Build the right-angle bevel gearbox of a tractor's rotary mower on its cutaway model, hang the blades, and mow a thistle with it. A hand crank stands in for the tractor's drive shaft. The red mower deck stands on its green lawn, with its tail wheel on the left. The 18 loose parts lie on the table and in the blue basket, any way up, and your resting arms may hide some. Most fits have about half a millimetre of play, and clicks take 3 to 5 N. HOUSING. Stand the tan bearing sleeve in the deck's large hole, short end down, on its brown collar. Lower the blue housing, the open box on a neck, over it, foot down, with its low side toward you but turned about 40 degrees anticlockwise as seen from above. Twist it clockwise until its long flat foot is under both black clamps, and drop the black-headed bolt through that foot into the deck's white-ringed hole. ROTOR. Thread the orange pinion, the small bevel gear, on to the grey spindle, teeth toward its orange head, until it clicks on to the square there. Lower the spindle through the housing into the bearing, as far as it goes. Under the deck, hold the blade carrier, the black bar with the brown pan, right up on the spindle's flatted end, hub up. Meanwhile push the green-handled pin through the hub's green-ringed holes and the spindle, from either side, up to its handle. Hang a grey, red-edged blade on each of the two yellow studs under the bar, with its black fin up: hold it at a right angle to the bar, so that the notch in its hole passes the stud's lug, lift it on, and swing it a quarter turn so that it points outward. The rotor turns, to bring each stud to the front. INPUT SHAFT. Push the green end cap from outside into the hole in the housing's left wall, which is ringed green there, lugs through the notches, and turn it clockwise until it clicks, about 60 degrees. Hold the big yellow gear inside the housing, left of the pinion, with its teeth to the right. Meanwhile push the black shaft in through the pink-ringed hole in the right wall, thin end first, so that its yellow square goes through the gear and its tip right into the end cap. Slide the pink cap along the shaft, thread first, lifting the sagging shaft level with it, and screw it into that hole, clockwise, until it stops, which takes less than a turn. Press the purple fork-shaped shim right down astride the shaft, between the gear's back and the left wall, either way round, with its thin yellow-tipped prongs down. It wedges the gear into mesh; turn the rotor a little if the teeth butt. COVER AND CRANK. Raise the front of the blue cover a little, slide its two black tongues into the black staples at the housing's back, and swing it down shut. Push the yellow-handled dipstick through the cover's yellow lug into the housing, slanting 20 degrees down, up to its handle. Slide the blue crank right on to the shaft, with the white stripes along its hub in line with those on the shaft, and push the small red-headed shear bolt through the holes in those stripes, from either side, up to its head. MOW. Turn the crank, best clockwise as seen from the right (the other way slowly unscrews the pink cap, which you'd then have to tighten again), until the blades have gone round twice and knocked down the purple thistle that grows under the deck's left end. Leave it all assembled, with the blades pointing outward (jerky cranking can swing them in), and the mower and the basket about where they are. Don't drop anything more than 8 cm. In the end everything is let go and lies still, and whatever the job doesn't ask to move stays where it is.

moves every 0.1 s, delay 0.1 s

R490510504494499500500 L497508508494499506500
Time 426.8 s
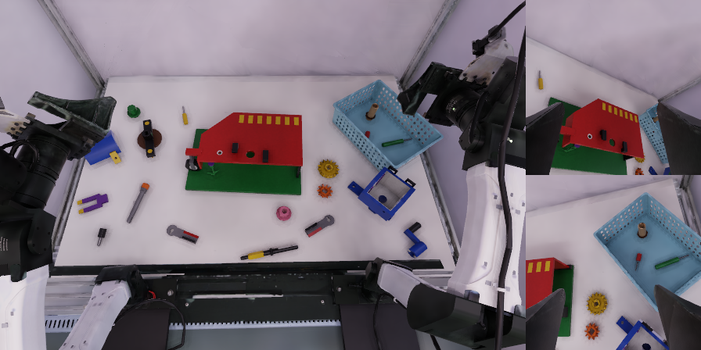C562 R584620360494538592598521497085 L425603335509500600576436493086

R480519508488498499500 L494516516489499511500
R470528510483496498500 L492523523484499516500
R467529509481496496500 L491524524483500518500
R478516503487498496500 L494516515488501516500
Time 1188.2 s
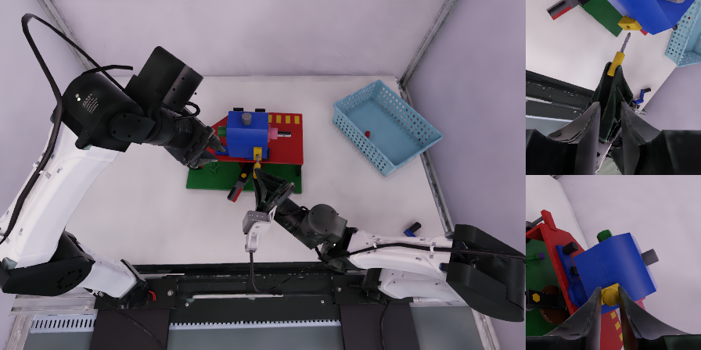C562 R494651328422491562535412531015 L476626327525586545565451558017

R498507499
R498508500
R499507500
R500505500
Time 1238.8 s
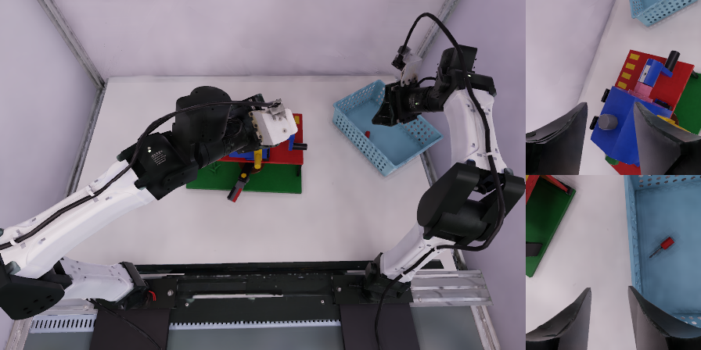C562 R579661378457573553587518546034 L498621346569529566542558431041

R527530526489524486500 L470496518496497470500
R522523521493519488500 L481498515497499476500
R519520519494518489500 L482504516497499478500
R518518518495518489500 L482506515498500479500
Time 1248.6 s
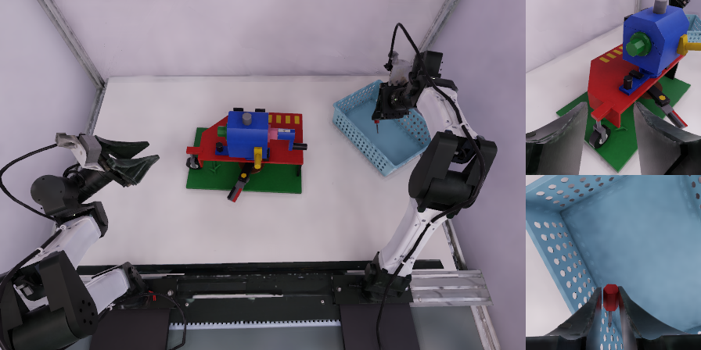C562 R586679394478578558597510523015 L434647343576487564564500423041

R470475470510481498490
R473479469508483498490
R472478469509483498490
R472478468510482498490
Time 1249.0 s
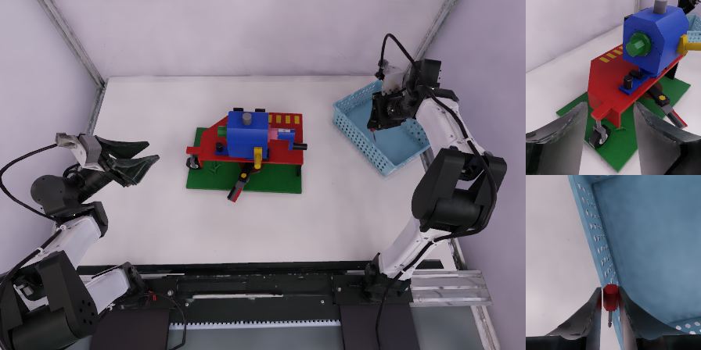C562 R579675384473577558593505536015 L434647343576487564564500423041

R473483467508483499490
R473485466509483499490
R473488466509482499490
R473493466507483499490
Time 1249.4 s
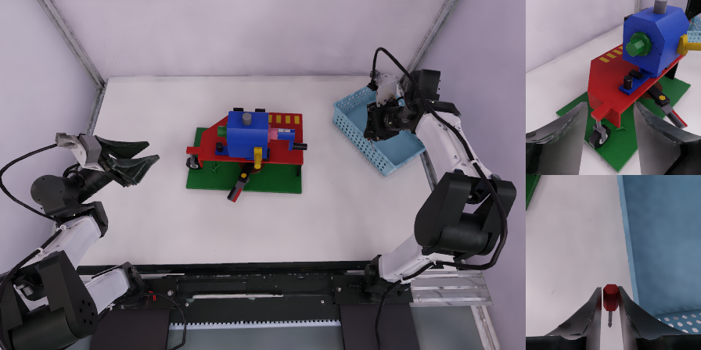C562 R574674372468576557588501548014 L434647343576487564564500423041

R472494467507482499490
R470496468507481498490
R471500468506482499490
R470503467506480499490
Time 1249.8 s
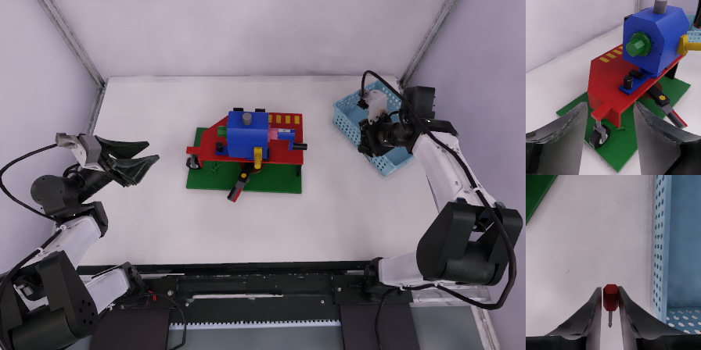C562 R567675361463576554579495561014 L434647343576487564564500423041

R469504468506480499490
R470506470505480499490
R467507470504479499490
R466509471504477499490
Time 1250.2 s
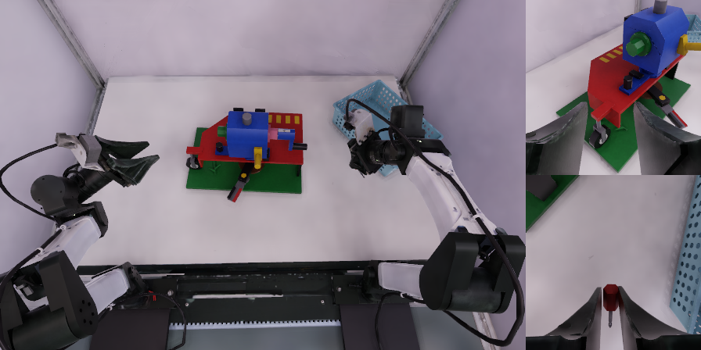C562 R560678351458576549568490573014 L434647343576487564564500423041

R469509473502479499490
R467511472501477499490
R465512472500476498490
R471510476500480499490
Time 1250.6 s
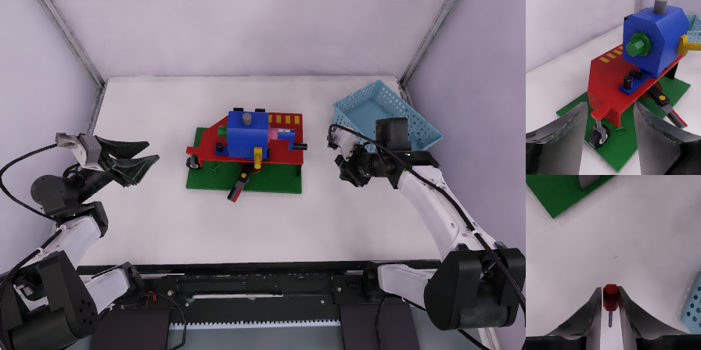C562 R552682343453578541552486585014 L434647343576487564564500423041

R469511475498479498490
R469511477498478497490
R463513476496475495490
R463516475495475493490
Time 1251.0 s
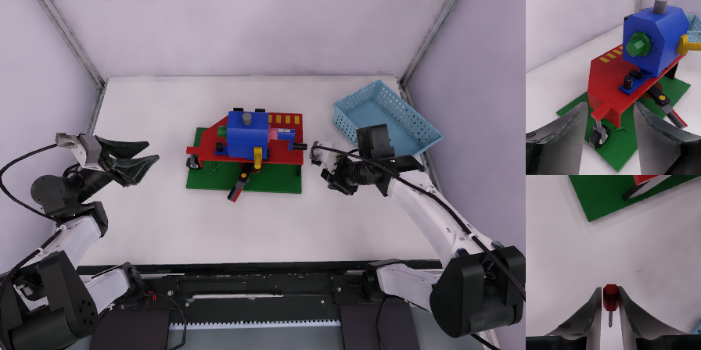C562 R542685337448580530531484594014 L434647343576487564564500423041

R467518476494477492490
R470515479494478492490
R472511482496479493490
R473507484497480493490
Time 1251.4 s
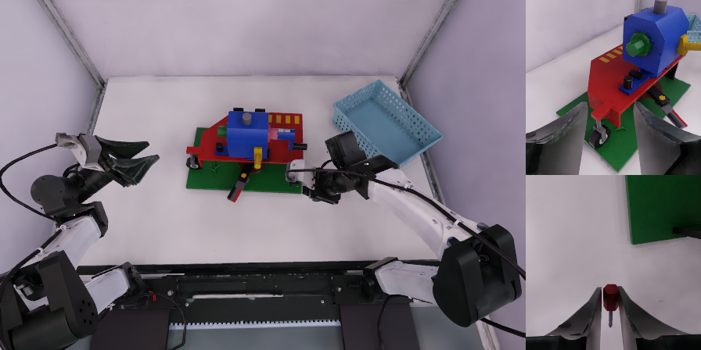C562 R533692329451586513507489599014 L434647343576487564564500423041

R473503486498481494490
R474501486499481495490
R477503486499483495490
R479505485498484495490
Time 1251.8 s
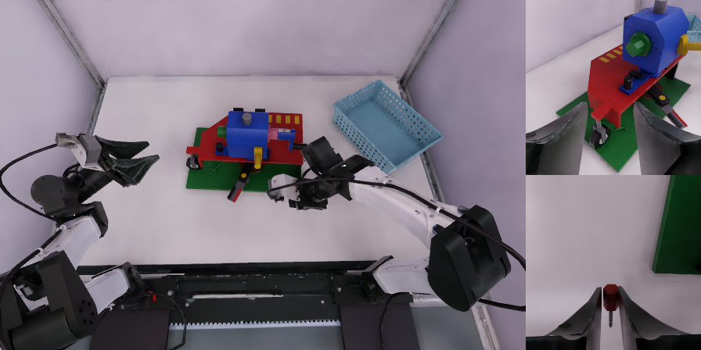C562 R525695324456590503486490599014 L434647343576487564564500423041

R482510488498486496490
R485513491498489497490
R490510495499493499490
R492510499500496501490
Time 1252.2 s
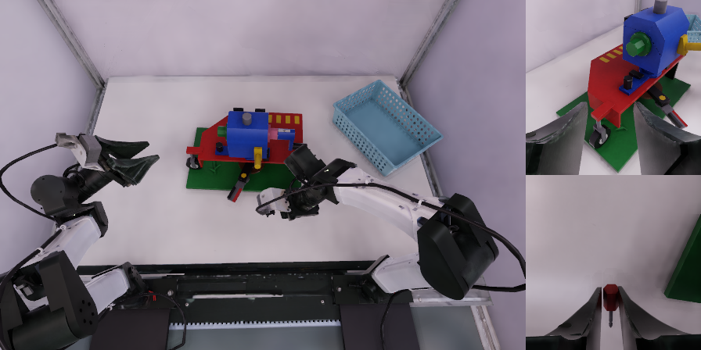C562 R522699320462592496474493596014 L434647343576487564564500423041

R494511500500497502490
R496514499
R498516497
R498514497
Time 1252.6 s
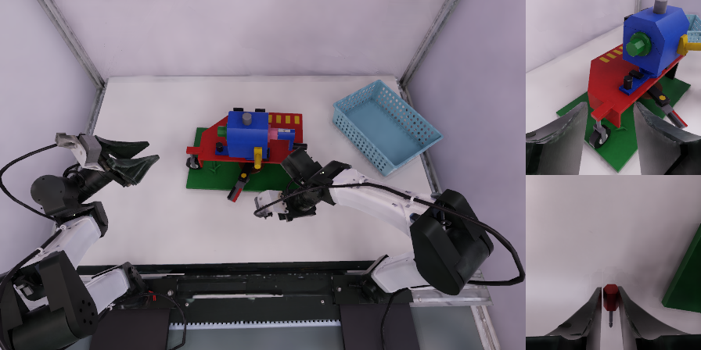C562 R521702321461592497473492596014 L434647343576487564564500423041

R498512497
R498510497
R498510496
R498511496
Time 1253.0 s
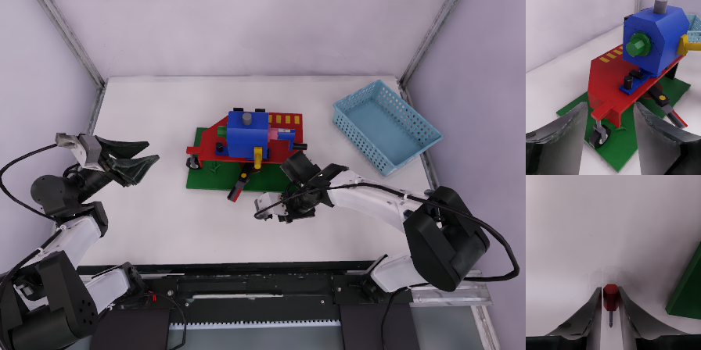C562 R521704321461592497473491596014 L434647343576487564564500423041

R499509496
R499507495
R498504496
R499504496
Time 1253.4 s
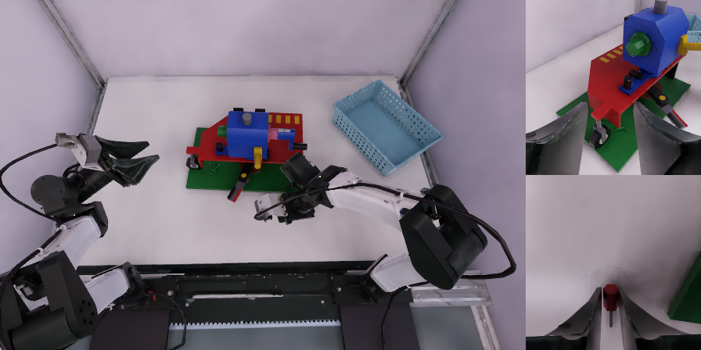C562 R520705322461592497473491596014 L434647343576487564564500423041

R499504495
R499504495
R500503495
R499502495
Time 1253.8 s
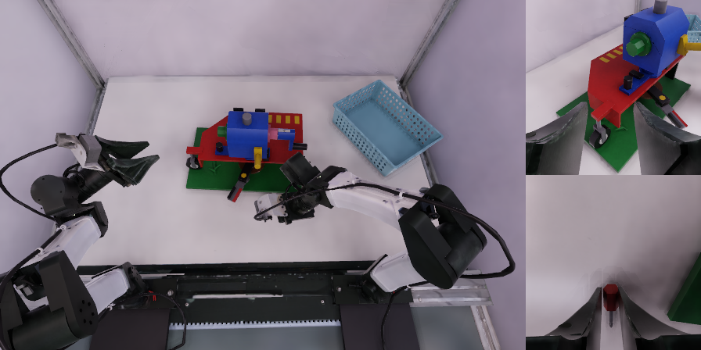C562 R521706321461592497473492596014 L434647343576487564564500423041

R498501496
R498500497
R498499498
hold
